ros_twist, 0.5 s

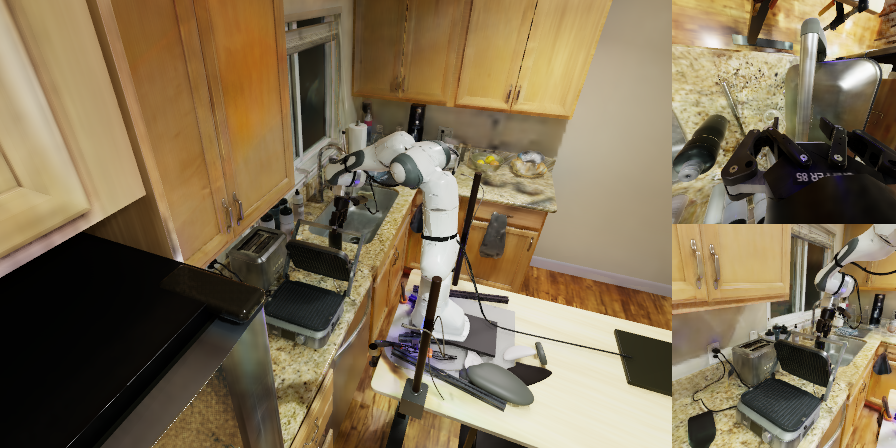R 466 -194 273, 0 38 -93, 1 93 38, 70. Camera -59 1104 1226, 32 -78 -55, -93 -38 0

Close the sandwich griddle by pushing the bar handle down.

twist: {linear: {x: 0.000, y: 0.001, z: 0.000}, angular: {x: 0.00, y: 0.00, z: 0.00}}
gripper: {position: 0.070}
